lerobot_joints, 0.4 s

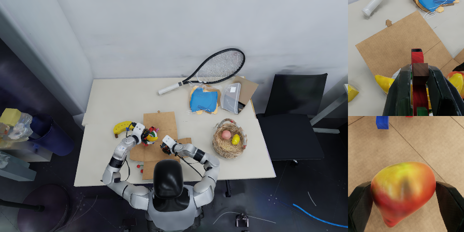R joints -65 -36 48 -3 72 53 -15, 325 23 48, 46 53 -71, 76 -65 0, 59. L joints -59 66 -15 -8 -69 60 -11, 374 119 180, 68 -54 -50, -62 -78 0, 14. Camera -118 -13 1174, 50 -2 -86, -5 -100 -1
{"right_j1.pos": -64.8, "right_j2.pos": -35.6, "right_j3.pos": 48.1, "right_j4.pos": -3.0, "right_j5.pos": 72.2, "right_j6.pos": 52.6, "right_j7.pos": -14.9, "right_grip.pos": 72, "left_j1.pos": -59.0, "left_j2.pos": 65.8, "left_j3.pos": -15.5, "left_j4.pos": -7.8, "left_j5.pos": -69.4, "left_j6.pos": 59.7, "left_j7.pos": -11.0, "left_grip.pos": 17}

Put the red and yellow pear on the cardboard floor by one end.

{"right_j1.pos": -64.3, "right_j2.pos": -41.3, "right_j3.pos": 47.8, "right_j4.pos": -0.9, "right_j5.pos": 68.7, "right_j6.pos": 49.7, "right_j7.pos": -5.6, "right_grip.pos": 53, "left_j1.pos": -59.0, "left_j2.pos": 65.8, "left_j3.pos": -15.5, "left_j4.pos": -7.8, "left_j5.pos": -69.4, "left_j6.pos": 59.7, "left_j7.pos": -11.0, "left_grip.pos": 0}
